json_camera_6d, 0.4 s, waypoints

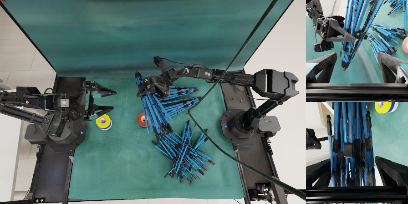R -42 -20 761, -82 47 32, 47 23 85, 60. L -155 -4 680, 89 -1 46, -29 76 58, 70. Camera 980, 0 -43 -90
{"right": {"position": [-0.042, -0.020, 0.761], "rotation": [-0.327, -0.850, 0.413, 0.470, 0.232, 0.851], "gripper": 0.060}, "left": {"position": [-0.155, -0.004, 0.680], "rotation": [0.352, 0.649, -0.675, -0.289, 0.761, 0.581], "gripper": 0.070}}

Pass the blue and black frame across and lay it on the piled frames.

{"right": {"position": [-0.022, -0.035, 0.786], "rotation": [-0.561, -0.755, 0.339, 0.525, -0.009, 0.851], "gripper": 0.019}, "left": {"position": [-0.158, 0.056, 0.652], "rotation": [0.480, 0.431, -0.764, -0.152, 0.899, 0.411], "gripper": 0.070}}
